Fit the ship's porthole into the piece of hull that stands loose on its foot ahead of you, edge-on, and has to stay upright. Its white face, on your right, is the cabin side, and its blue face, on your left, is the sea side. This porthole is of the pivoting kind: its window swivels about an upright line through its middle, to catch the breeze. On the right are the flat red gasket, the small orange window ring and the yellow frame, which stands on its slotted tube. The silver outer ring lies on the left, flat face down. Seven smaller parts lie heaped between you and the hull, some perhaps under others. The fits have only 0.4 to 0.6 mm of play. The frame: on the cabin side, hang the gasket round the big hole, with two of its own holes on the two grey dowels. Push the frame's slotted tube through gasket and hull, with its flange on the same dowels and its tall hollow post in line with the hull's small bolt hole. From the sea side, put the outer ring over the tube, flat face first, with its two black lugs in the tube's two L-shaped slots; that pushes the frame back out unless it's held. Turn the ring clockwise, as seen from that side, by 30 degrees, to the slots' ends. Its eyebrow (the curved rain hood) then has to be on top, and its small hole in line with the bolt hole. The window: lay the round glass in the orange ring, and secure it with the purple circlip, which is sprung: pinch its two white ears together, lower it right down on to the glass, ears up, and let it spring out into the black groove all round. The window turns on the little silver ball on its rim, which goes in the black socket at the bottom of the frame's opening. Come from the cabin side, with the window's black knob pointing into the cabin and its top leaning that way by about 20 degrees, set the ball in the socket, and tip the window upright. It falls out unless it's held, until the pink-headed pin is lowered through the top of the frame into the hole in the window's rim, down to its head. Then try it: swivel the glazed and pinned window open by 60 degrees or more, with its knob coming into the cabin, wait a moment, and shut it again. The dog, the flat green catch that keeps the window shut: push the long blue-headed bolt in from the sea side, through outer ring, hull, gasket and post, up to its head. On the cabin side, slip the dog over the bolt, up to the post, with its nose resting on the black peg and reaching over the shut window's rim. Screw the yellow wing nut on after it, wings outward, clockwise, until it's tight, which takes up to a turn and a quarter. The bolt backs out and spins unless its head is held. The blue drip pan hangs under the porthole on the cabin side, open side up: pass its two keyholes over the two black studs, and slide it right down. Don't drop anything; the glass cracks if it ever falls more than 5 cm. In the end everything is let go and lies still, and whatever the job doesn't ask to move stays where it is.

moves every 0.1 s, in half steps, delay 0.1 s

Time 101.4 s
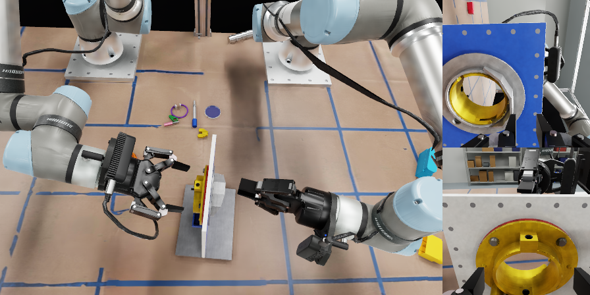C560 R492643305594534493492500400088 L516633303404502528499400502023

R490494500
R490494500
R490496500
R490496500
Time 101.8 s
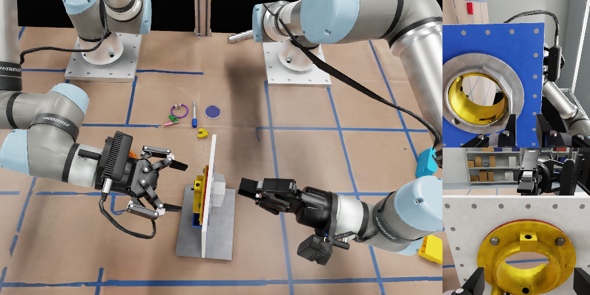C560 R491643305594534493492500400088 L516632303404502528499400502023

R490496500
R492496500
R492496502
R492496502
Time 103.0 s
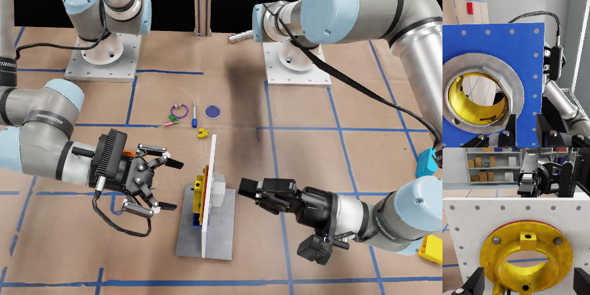C560 R489641306594534493492500400088 L516632303404502528499400502023

R498510522498498506500
R498538580492490522500
R490576660486478544500
R480608738482464560500
R480594708484468552500
R470600728484462554500
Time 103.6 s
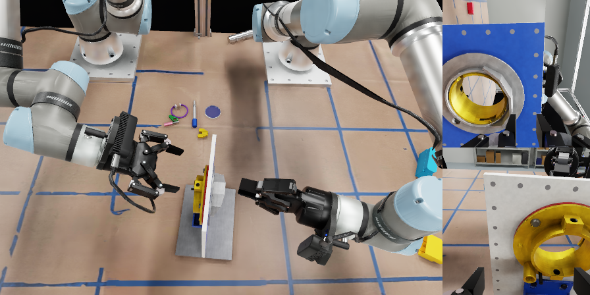C560 R488650325586550498502493400088 L516633303404502528499400502023

R468584692488466544500
R474562642492474532500
R482540594496482520500
R490524552498490512500
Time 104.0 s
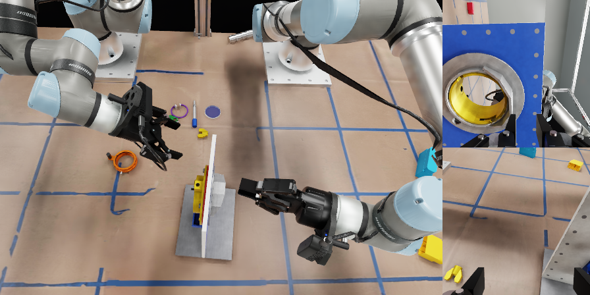C560 R484659346577564506516490402088 L516633303404502528499400502023

R496512526500494506500
R498506512
R500504506
hold
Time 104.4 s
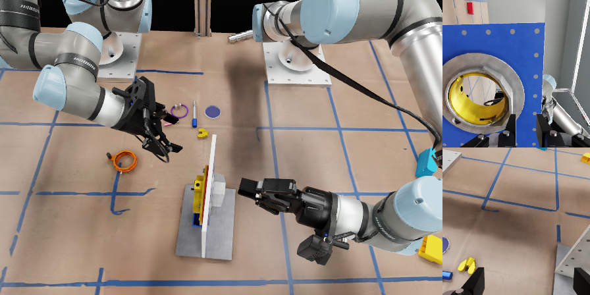C560 R484661349575566508519491402088 L516633303404502528499400502023

hold
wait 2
R506506506498496502500
R524524532494486510500
R546550568488468524500
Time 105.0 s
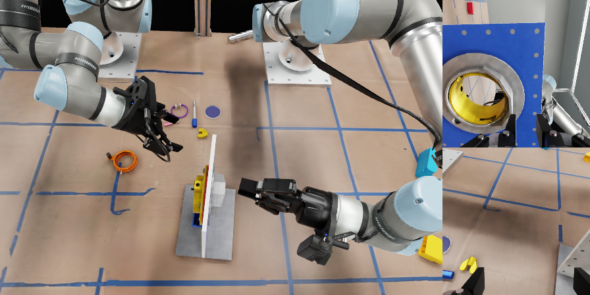C560 R484661350574567509520490402088 L516633303404502528499400502023

R566580610480448538500
R580604648472426552500
R582618676462410562500
R578622690454398568500
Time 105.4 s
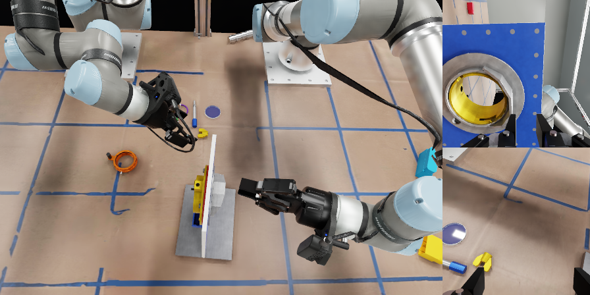C560 R493671364559579518544488411088 L516633303404502528499400502023

R566616692448390568500
R554600682444388566500
R542582662442392562500
R534560638446402554500
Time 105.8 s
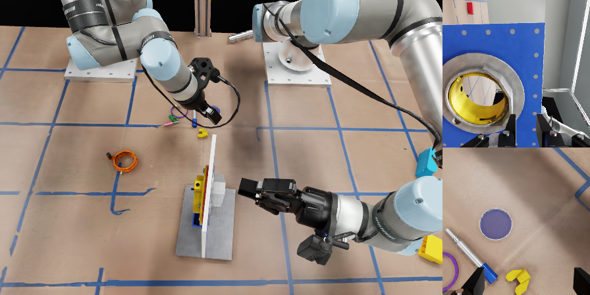C560 R500685387525595518581490443088 L516633303404502528499400502023

R526542610452418544500
R520526578464438532500
R512514548476460520500
R508508528486476512500
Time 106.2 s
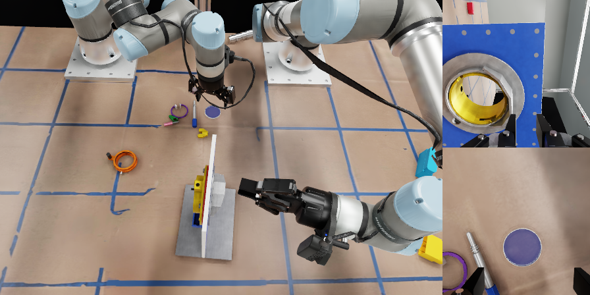C560 R503689399504600504596498473088 L516633303404502528499400502023

R504504514492488506500
R502502506496494502500
hold
hold
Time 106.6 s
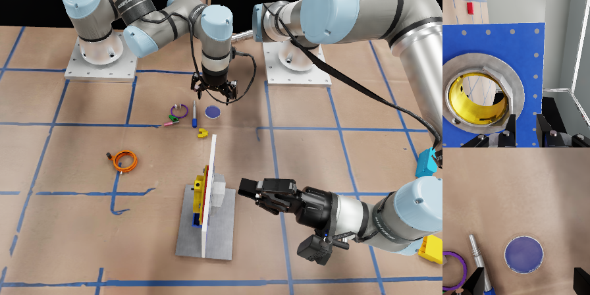C560 R504690401501600501598499479088 L516633303404502528499400502023

hold
hold
hold
R498512500500502500487
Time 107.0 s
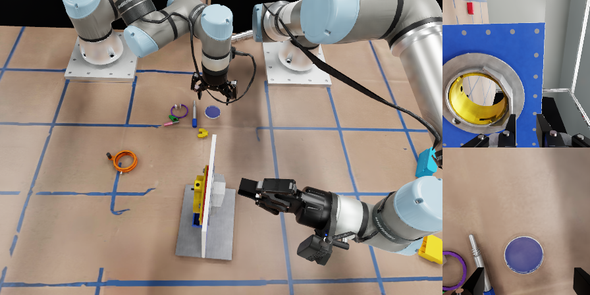C560 R504690401501600501598499479088 L516633303404502528499400502023

R498524498500504498487
R496536498502504498480
R496542498502506498480
R498546498502506498491
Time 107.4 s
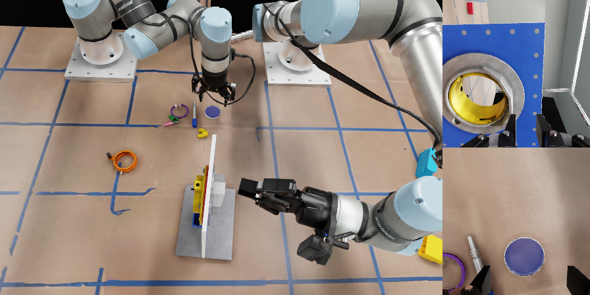C560 R504693401502600501598498478075 L516633303404502528499400502023

R498548498502506498493
R498548498
R500548498
R500536500
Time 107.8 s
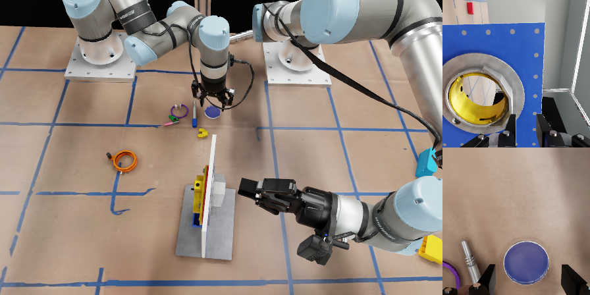C560 R503699401503600501597498476068 L516633303404502528499400502023

R500530500
R500524500
R500520500
R500518500
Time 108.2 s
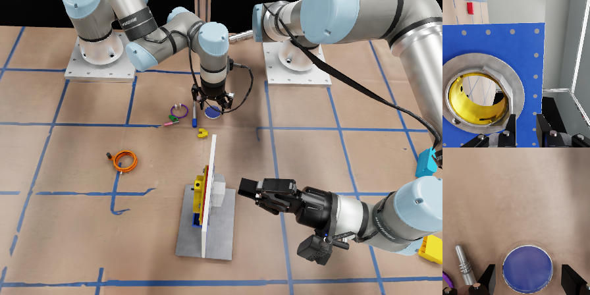C560 R503702401503600502597498476068 L516633303404502528499400502023

R500514500
R500510500
R500506500
hold
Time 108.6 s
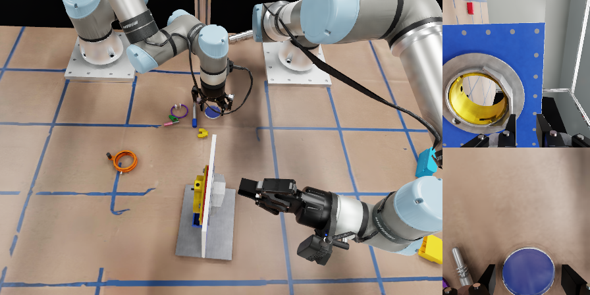C560 R503704401503600502597498476068 L516633303404502528499400502023

R500500500500500500460
R500500500500500500460
R500500498500500500460
hold
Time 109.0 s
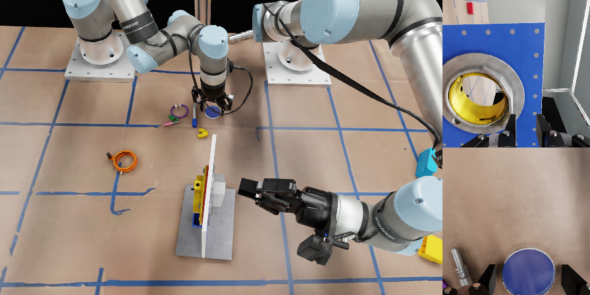C560 R504704401503600501597498476058 L516633303404502528499400502023

R500500500500500500460
R500500500500500500460
R500500500500500500460
R500500500500500500460
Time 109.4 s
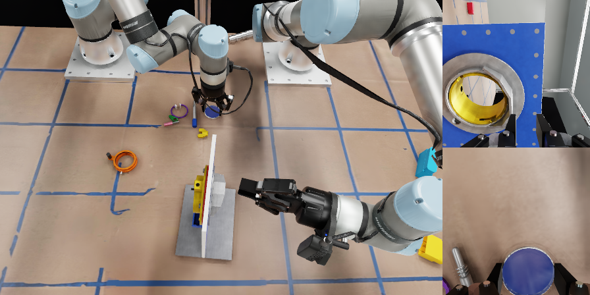C560 R503704401503600501597498476055 L516633303404502528499400502023

R500494500
R500490500
R500478500
R500466500
R502456498
R502450498
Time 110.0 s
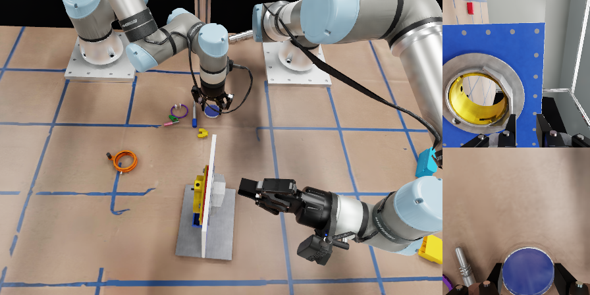C560 R503701401502600502597498475055 L516633303404502528499400502023

R502448498
R502448498
R502460498
R502472498
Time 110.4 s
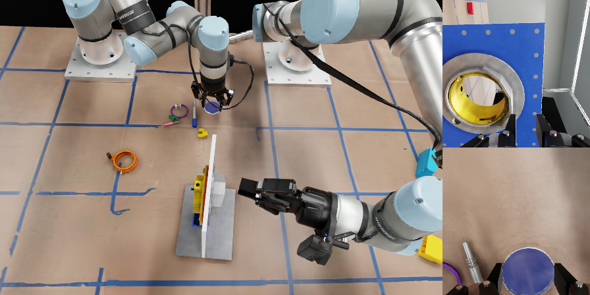C560 R503696401502600502597498475055 L516633303404502528499400502023

R502482498
R502488498
R502492498
R502496498
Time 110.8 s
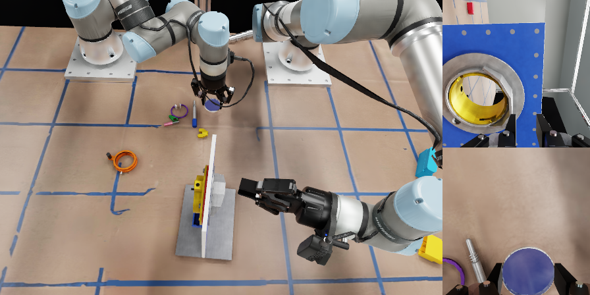C560 R503694401503600502597498475055 L516633303404502528499400502023

hold
hold
hold
hold
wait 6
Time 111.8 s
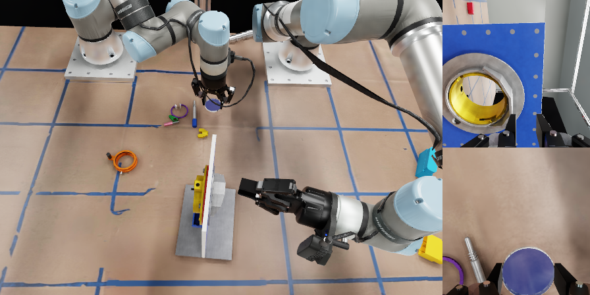C560 R504694400503600501597498476055 L516633303404502528499400502023

hold
R492500490500504500490
R470500458500512500490
R436500412500524500490
R394498362500540502490
R348498320498554502490
R302496294498566502490
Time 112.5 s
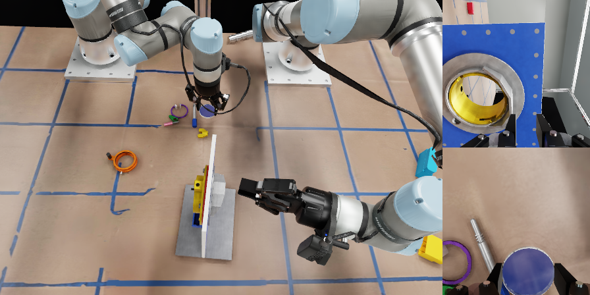C560 R495694389503600501594498465055 L516633303404502528499400502023

R332496336500554502490
R306496338500558502490
R284496348500562502490
R324496384500548502490
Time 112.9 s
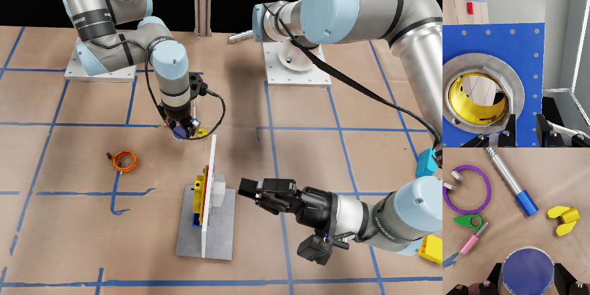C560 R473694368502600501582499443055 L516633303404502528499400502023

R306496390500552502490
R306496404500550504490
R312496418500548504490
R342498438500540502490
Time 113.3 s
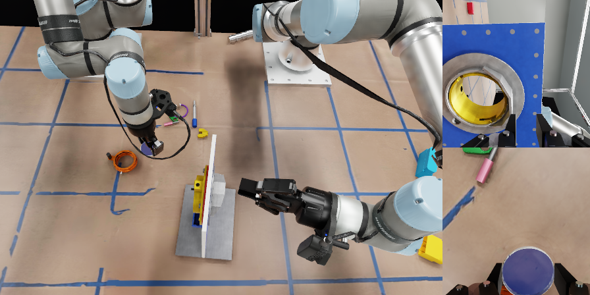C560 R450694354501600500568500427055 L516633303404502528499400502023

R390498460500528502490
R432498478500516500490
R464498488500508500490
R482496494
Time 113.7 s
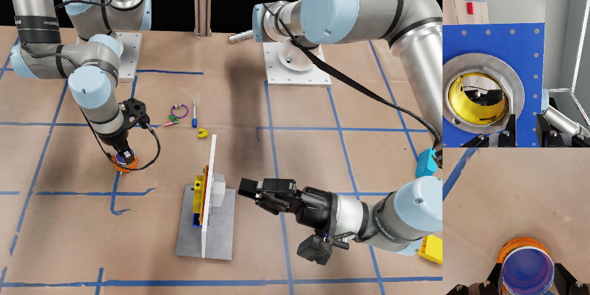C560 R437694350500600500559500420055 L516633303404502528499400502023

R492496496
R496496498
hold
hold
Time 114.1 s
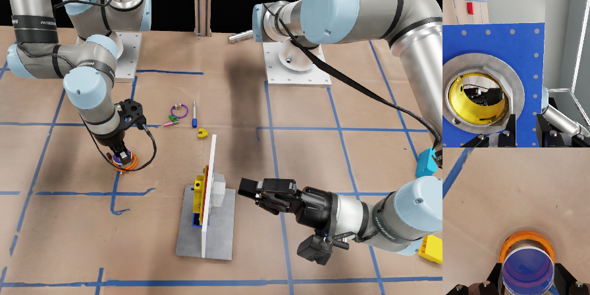C560 R436693350500600501559500419055 L516633303404502528499400502023

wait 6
R502506500
R502508502
R502512502
R502514502
R502516504502500498490
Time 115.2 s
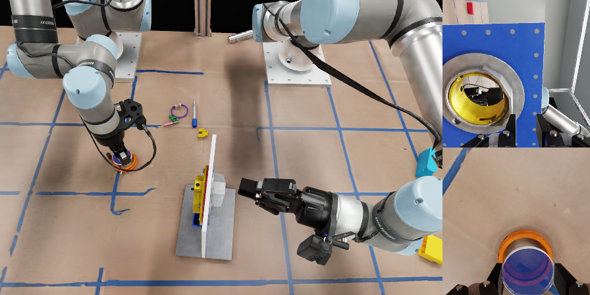C560 R437694349500600500559500419055 L516633303404502528499400502023

R500516504
R500514504
R500514502
R500512502
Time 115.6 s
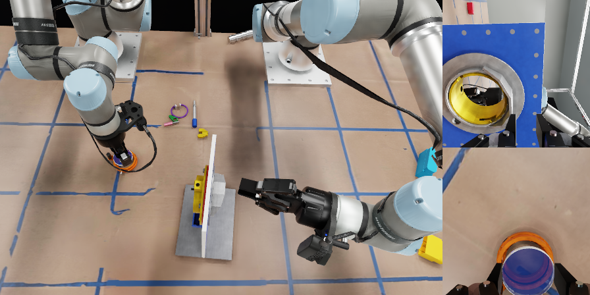C560 R437695349501600500559500419055 L516633303404502528499400502023

R500512502
R500512504
R500510504502500498490
R500512504
